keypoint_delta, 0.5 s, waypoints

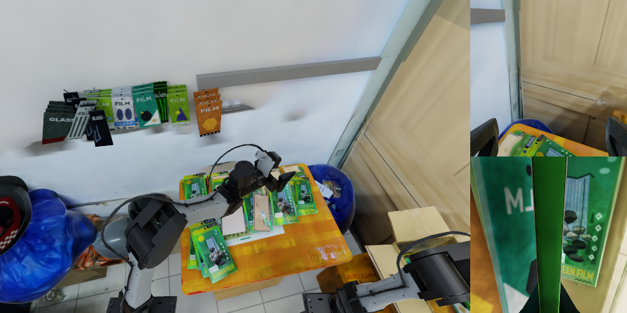R 748 841 154, 70 71 8, 70 -71 8, 8. L 180 624 472, 85 2 52, 52 -9 -85, 79. Camera 869, 2 77 63, 100 -2 0

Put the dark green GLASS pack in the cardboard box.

R498516500504496501496504499 L501501499502498500495499506
